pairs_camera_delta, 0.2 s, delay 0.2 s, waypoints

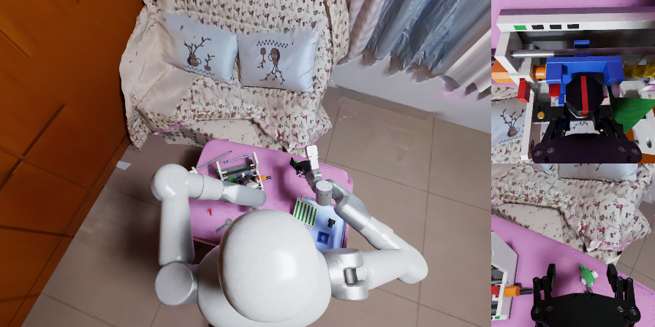R 254 -21 1120, -15 -54 83, 98 -19 5, 69. L -6 71 1223, -15 -21 97, -97 23 -10, 28. Camera 1262, -2 -37 -93

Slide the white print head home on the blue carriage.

R: position x=+1 y=+0 z=+0 rotation rx=-0.2 ry=+0.2 rz=+0.1 grip=+1 | L: position x=+0 y=-1 z=+1 rotation rx=+0.3 ry=+0.1 rz=-0.1 grip=-28
